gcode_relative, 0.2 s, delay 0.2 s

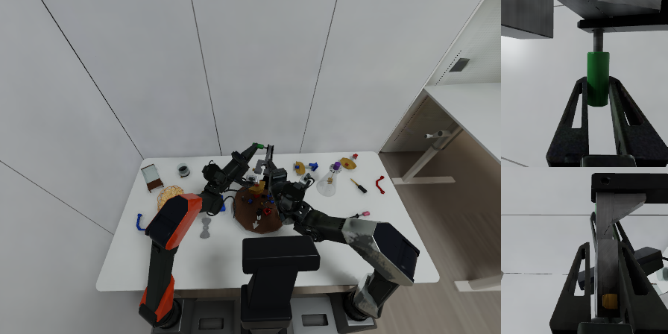R 364 -44 276, 98 21 0, 0 0 -100, 19. L 455 0 270, 62 -71 33, 34 -14 -93, 16. Camera -75 21 831, 62 0 -79, -3 -100 -2

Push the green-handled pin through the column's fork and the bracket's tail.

T1 G91 G1 X0.0 Y0.0 Z0.0 A0.0 B0.0 C0.0 S17.9
T2 G91 G1 X-1.2 Y-4.6 Z0.1 A0.1 B0.1 C0.1 S0.0
